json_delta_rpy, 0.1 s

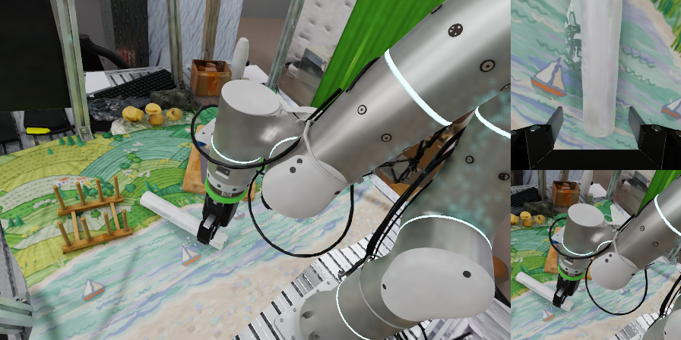R 352 137 56, 1 1 -100, 51 -86 0, 74. Camera 33 411 730, 48 -53 -70, -55 -80 23

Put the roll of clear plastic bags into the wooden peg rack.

{"arm": {"position": {"x": 0.0, "y": 0.3, "z": -5.1}, "grip": 0.79}}
